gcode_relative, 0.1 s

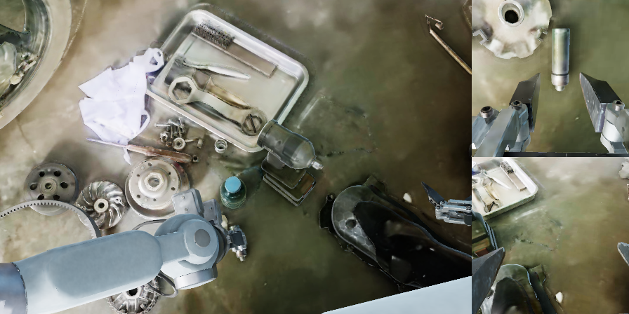R 297 -341 239, 79 20 -58, 25 -97 1, 101. L 281 40 58, 10 -25 -96, 4 -97 26, 36. Camera 112 71 1203, 29 -7 -96, -22 -97 0

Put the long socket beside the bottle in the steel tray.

T2 G91 G1 X2.8 Y-3.6 Z-6.5 A0.0 B0.0 C0.0 S36.6
